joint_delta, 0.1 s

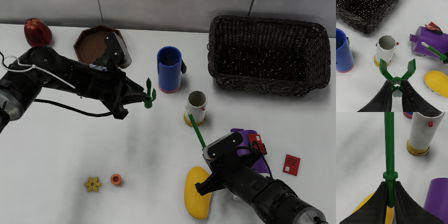R joints 38 87 -33 -10 -6 11, 290 -85 126, 56 46 -69, 61 -79 -3, 9. L joints -13 99 -79 -46 56 69, 375 68 235, 20 -70 -68, -87 -44 20, 9. Camera 16 -16 951, 41 3 -91, 7 -100 0

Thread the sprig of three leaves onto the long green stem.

R490499530492427498491 L475486481492520401494
